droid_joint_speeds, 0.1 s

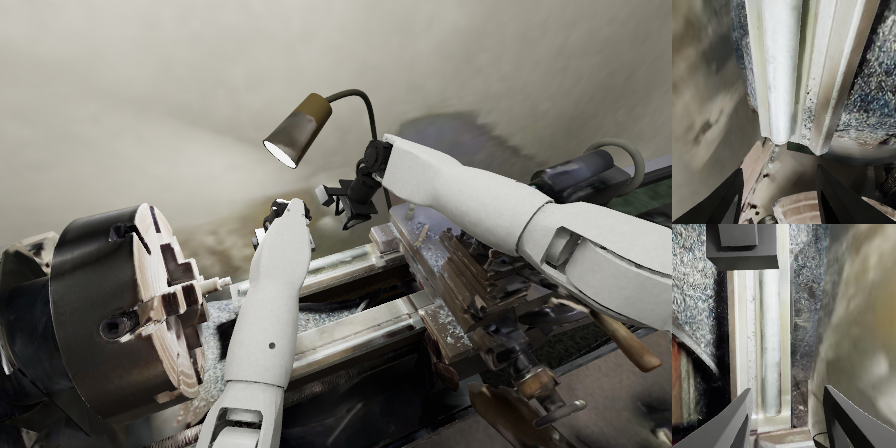R joints -70 -17 82 54 -6 -8 66, 739 46 182, 2 40 -91, 92 34 17, 44. L joints 24 -3 -4 -76 -118 24 98, 652 241 105, 6 39 -92, -91 -36 -22, 45. Torso joints -39. Base. Camera 158 62 778, 69 0 -73, 0 -100 0

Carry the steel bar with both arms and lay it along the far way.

[0.01, -0.02, 0.02, -0.02, 0.00, -0.03, 0.01, 0.50, 0.00, -0.06, -0.14, 0.00, 0.03, 0.00, 0.00, 0.49, 0.000, 0.000, 0.000, 0.00]
